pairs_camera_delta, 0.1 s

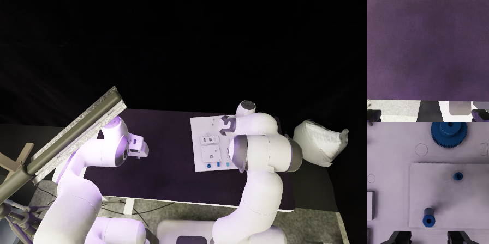R 320 67 1298, 2 53 84, 100 -7 3, 33. L -253 157 1003, 1 56 83, 100 5 -5, 78. Camera 1215, -3 -56 -83

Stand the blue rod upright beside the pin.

R: position x=-1 y=+0 z=+7 rotation rx=-1.9 ry=+0.9 rz=+0.7 grip=+1
